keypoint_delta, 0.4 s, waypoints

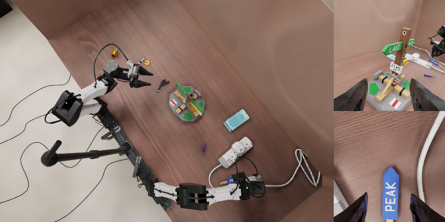R 388 1347 -168, 25 97 7, 24 1 -97, 46. L -83 1172 330, 98 2 -20, -19 -14 -97, 49. Camera 1406, 0 99 15, 100 0 0

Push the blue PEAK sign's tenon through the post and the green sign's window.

R500500500499500504501500496 L492507496494498488501503495
